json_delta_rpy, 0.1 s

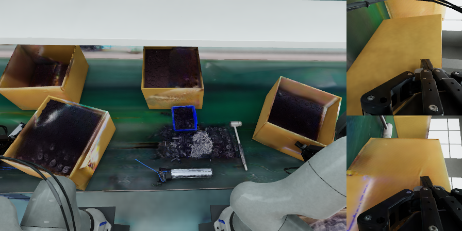R 307 -604 132, 75 65 -13, 11 7 99, 0. L 344 617 146, 75 -62 -25, 19 -17 97, 0. Camera -8 -11 942, 50 -4 -87, -2 -100 3

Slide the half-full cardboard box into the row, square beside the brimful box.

{"right": {"position": {"x": 6.2, "y": -4.8, "z": 1.0}, "rotation": {"roll": -0.3, "pitch": 0.6, "yaw": 1.3}}, "left": {"position": {"x": 0.0, "y": -3.8, "z": 1.0}, "rotation": {"roll": -1.0, "pitch": -0.6, "yaw": -1.3}}}
